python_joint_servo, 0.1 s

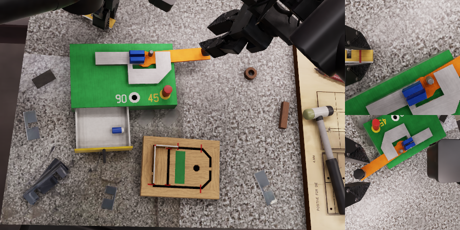R joints -86 -29 95 -84 -44 49 40, 529 -41 125, 8 35 -93, 99 -16 3, 34. L joints -67 27 -82 -68 -10 35 -73, 534 172 31, -3 -1 -100, -99 10 3, 23. Camera 142 55 866, 28 -9 -96, 30 -94 18
right.servo_j([-1.502, -0.509, 1.654, -1.472, -0.774, 0.858, 0.692])
right.gripper.move(0.034)
left.servo_j([-1.170, 0.471, -1.435, -1.192, -0.179, 0.617, -1.278])
left.gripper.move(0.023)

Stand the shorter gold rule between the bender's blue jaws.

right.servo_j([-1.479, -0.590, 1.653, -1.650, -0.760, 0.830, 0.608])
right.gripper.move(0.014)
left.servo_j([-1.201, 0.498, -1.413, -1.278, -0.154, 0.708, -1.350])
left.gripper.move(0.013)
